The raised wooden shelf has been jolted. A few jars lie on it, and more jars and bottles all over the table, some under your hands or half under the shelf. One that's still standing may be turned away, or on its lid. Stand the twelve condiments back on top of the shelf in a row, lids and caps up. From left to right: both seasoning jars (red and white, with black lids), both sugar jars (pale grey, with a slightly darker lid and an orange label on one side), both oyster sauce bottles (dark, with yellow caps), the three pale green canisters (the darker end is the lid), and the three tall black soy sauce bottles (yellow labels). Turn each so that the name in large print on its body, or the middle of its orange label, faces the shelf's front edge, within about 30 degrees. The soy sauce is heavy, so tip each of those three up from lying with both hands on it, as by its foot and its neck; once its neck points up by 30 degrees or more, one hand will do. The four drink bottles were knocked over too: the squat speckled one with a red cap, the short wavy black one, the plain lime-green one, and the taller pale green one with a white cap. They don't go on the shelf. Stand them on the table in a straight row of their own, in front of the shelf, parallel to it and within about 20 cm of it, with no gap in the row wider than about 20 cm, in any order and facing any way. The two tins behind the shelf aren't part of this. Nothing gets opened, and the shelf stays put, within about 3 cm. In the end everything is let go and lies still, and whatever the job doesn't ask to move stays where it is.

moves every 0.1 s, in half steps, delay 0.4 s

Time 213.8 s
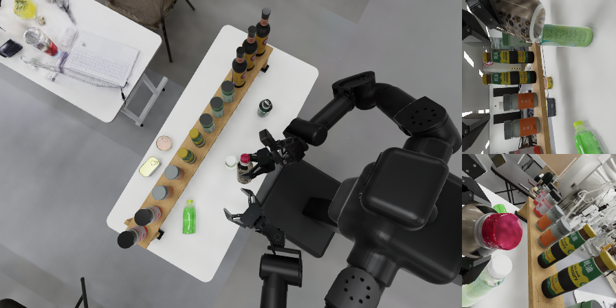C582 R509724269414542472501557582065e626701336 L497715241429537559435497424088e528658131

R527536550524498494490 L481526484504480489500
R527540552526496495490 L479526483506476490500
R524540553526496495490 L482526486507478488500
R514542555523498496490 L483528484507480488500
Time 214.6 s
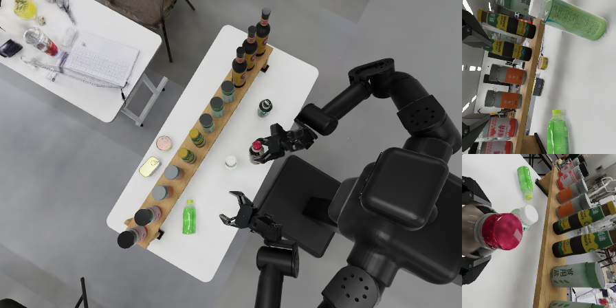C582 R522739288417554485501528596065e638693344 L489722236420543542462517409088e524664136

R483544558519502506490 L478522485506478490500e500524511
R485548548516502504490 L478526485507478488500e502526512
R483554543514500503490e495524481 L476530480510472487500
R490544530510500502490e499522482 L483522484506480490500
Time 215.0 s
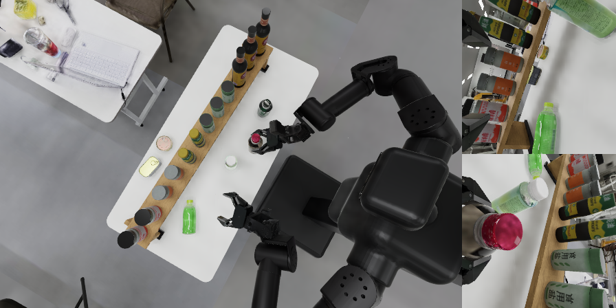C582 R521747300416553492500513599065e639692345 L485726234418547532478526406088e523668139

R498550516 L480524485506480490500
R496560509504500501490 L473528481510470487500
R500546504 L471532480511468483500
R504522495 L471532480513468484500
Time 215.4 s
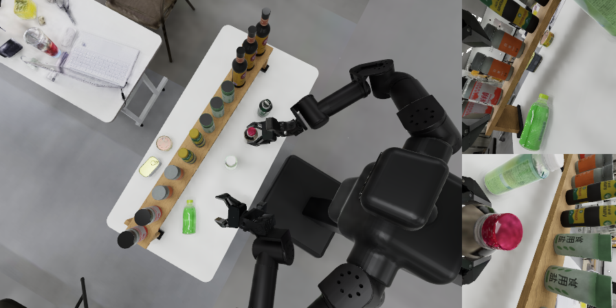C582 R517756310414550499500501600065e638694343 L481730231418553522496534406088e522672142

R501504496 L470530479512468486500
R501504498 L471532480511468483500
R501504498 L471530480511468483500
R501504498 L471528482512468486500
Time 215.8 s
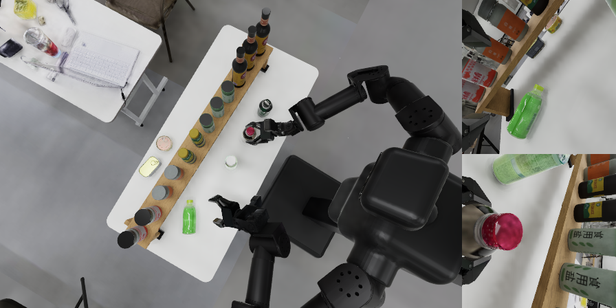C582 R516764312413550501500499600065e637698340 L476735228420560510519541411088e521676146

R503504499 L473528482513468484500
L474528485513470484500
L474524490513472484500
L476524490515472480500
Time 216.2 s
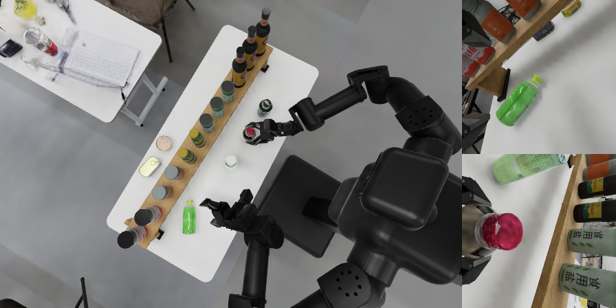C582 R516764312413550501500499600065e637698340 L470740225427569499544546423088e519680150

L474520494515472480500
L474520494514470482500
L476522495515470480500
L476522495515472480500
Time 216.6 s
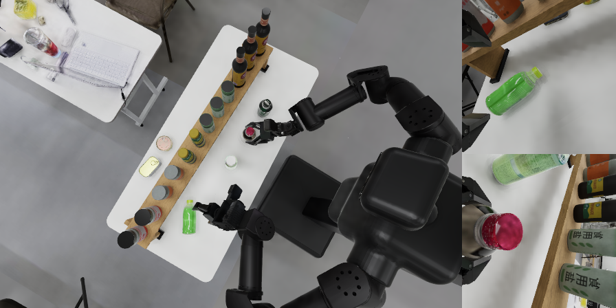C582 R516764312413549500500499600065e637698340 L465746222438578492566545440088e519683154

L474520494516472481500e506522517
L476522495516472481500e507524520
L487516495509482489500
L489512496506486490500
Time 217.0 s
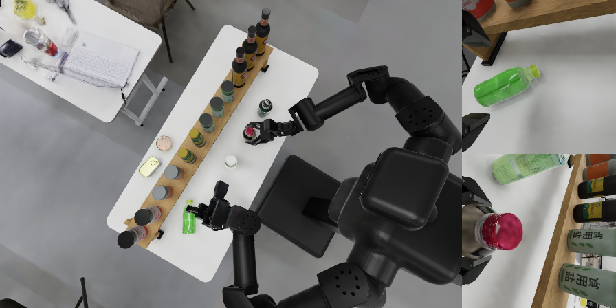C582 R516764312413549500500499600065e637698340 L460750222453588490583540460088e518685158

L491518496508484486500
L485514494510482487500
L493510497506490491500
L493510495505492493500
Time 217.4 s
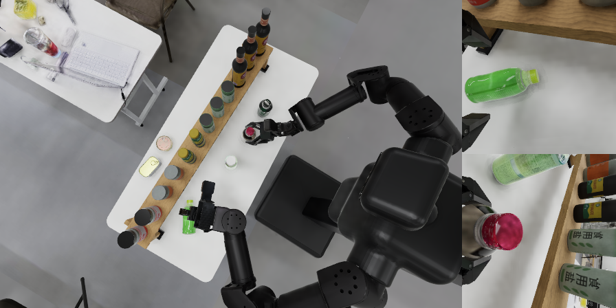C582 R516764312413549500500499600065e637698340 L456753222464593492592533478088e519688162

L494514498506488491500
L489512496506486490500
L490512498506486490500
L491506496505490493500
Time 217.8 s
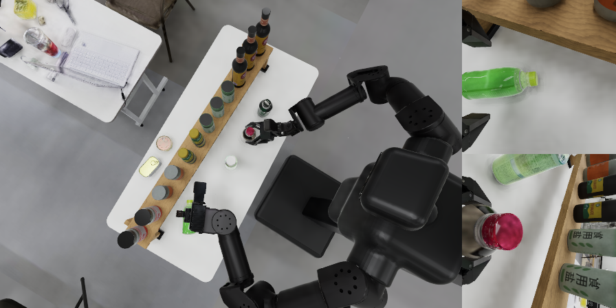C582 R516764312413549500500499600065e637698340 L454755222472596494596527489088e518690164

L499504497
L500502496
L501504496
L501504496
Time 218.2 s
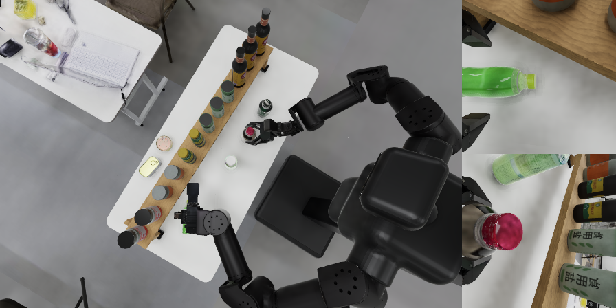C582 R516764312413549500500499600065e637698340 L453757221478597496598522499088e518691167

L501504496
L501504498
hold
hold
hold
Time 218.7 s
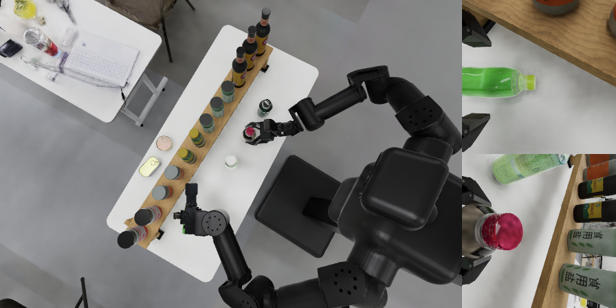C582 R516764312413549500500499600065e637698340 L452757221479598497598521500088e518691167

hold
R500500500500500500527 L501510498
R500498500500500500527 L499520497
R497494503501502503522 L496540494
R493488506501502503507 L492556493
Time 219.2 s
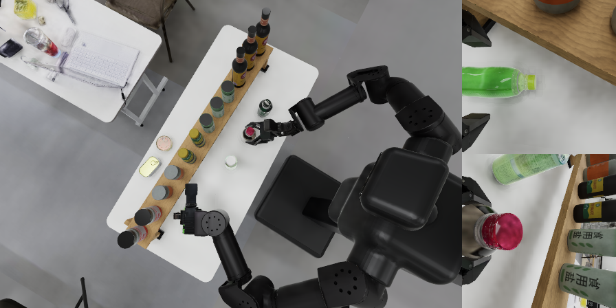C582 R516764312413549500500499600065e637698340 L452758221479598497598521500088e518691167

R499486504 L492564493
R503486503 L490562494
R520480504 L491548496
R533474503 L491538496
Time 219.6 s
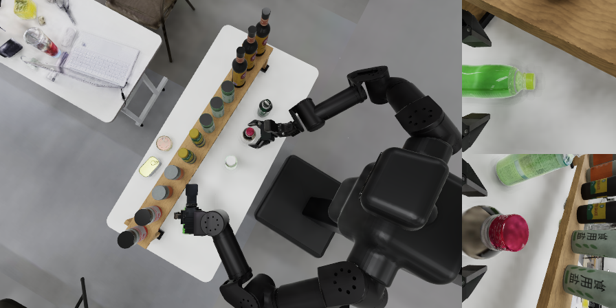C582 R517765312414550500500499600091e637698340 L452764221479598497598521500088e519693168

R544470503 L492522499
R551466503 L496512499
R553462502 L496504500500502500460
R553462502 L497500501500502500460
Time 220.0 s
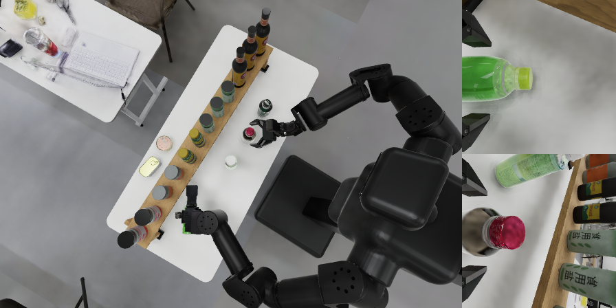C582 R520762312413550500500499600091e640696341 L450775220479598497598521500088e521697172

R532478502 L498498499500500500462
R509494504 L500498500500500500480
L500498500500500500482
R497496501 L498498499500500500483
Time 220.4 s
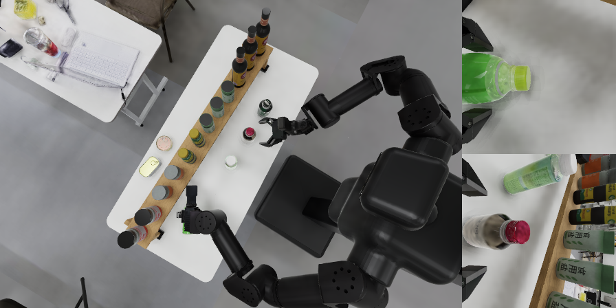C582 R530755312413550500500499600091e647690345 L449778220480598497598520499069e521697174

R497496501 L498490499500500500484
R497496501 L500482500500500500484
L497462501
L493448501
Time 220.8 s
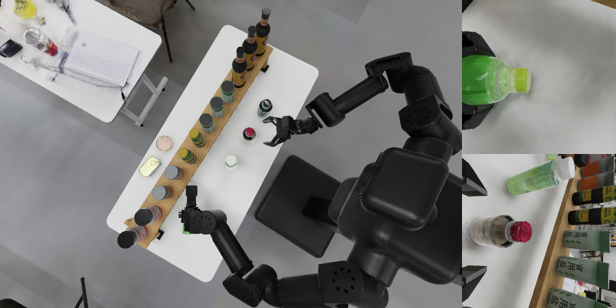C582 R533754312414550500500499600091e650687346 L449778220480598497598520499057e521697173

L488456502
L491464501
L495468502
L492468503
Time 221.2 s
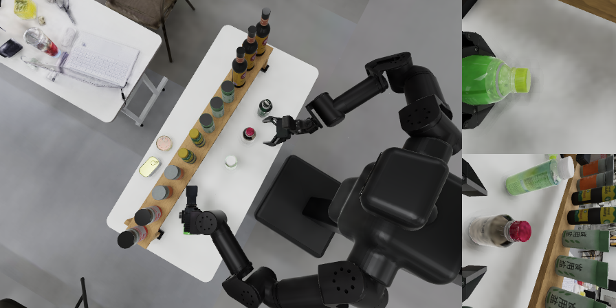C582 R533754312413550501500499600091e650687346 L451774219482598497598518499057e521696172

L493472501
L494476500
L491480501
L493482501
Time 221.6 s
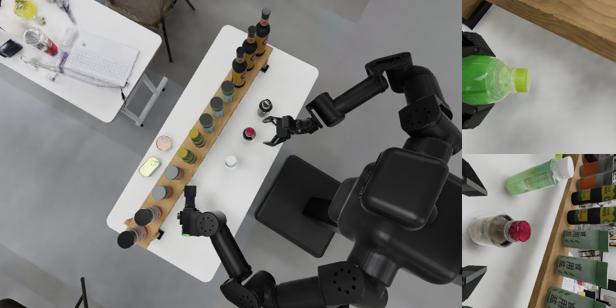C582 R533754312413550501500499600091e650687346 L450768219481598497598519499057e519694170

L493480501
L494478500
L493482501
L493490501
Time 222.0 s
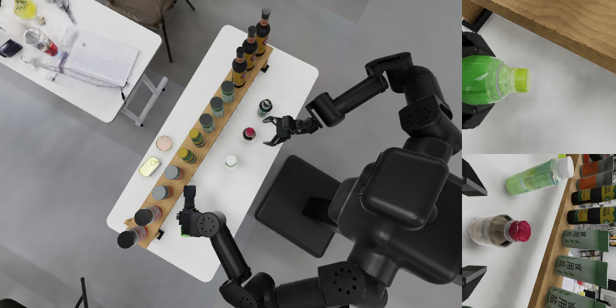C582 R533754312413550501500499600091e650687346 L450765219481598497598519499057e519693169

L494492500
L496494500
L496494500
L495494502
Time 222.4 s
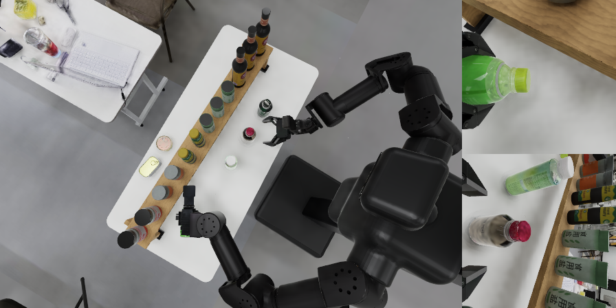C582 R533754312413550501500499600091e650687346 L450762219481598497598519499057e518692168

L496494500
L496496500
hold
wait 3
L503498503504500501490
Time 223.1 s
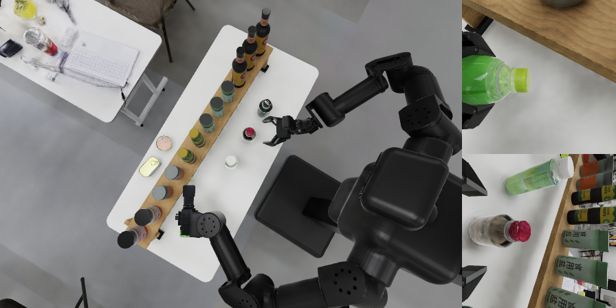C582 R533754312413550501500499600091e650687346 L449762220480598497598520499057e518692168

L508496507508500501490
L519496516518500499490
L525494523524500499490
L531492530530500499490
L536492534535500499490
L537490532538500498490
L537490530538502498490
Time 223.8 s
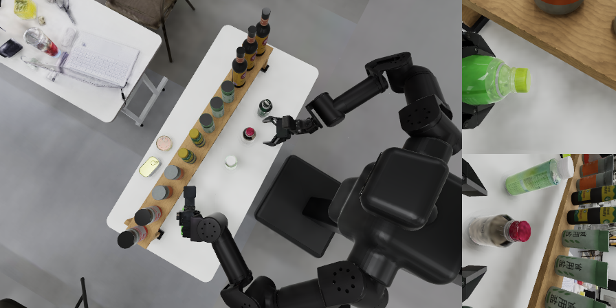C582 R533754312413550501500499600091e650687346 L451760222480598506598520501056e521693165

L537490532537500500490
L540492533538500498490
L539492533538502498490
L534492527536500497490
